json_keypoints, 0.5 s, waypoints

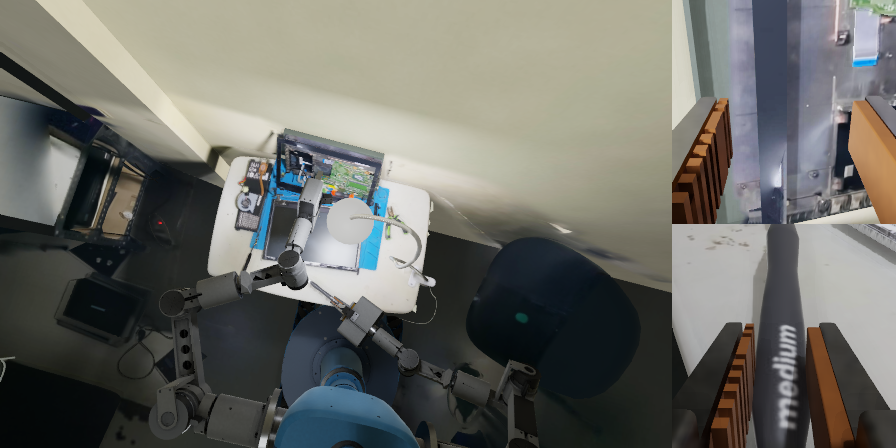R 298 87 31, 40 85 -35, 91 -43 0, 13. L 636 206 241, 87 -4 -49, -49 3 -87, 30. Camera 345 94 1329, 16 3 -99, 21 -98 0
{"right": {"points": [249.8, -15.1, 72.7, 282.8, 93.7, 31.0, 312.4, 79.8, 30.9]}, "left": {"points": [531.4, 211.1, 299.6, 623.7, 206.7, 219.1, 648.3, 205.4, 263.1]}}

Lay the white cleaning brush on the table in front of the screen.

{"right": {"points": [248.8, -9.4, 55.5, 285.6, 97.6, 14.5, 303.9, 89.5, 14.6]}, "left": {"points": [531.4, 211.1, 299.5, 624.0, 206.6, 219.4, 648.0, 205.3, 262.5]}}
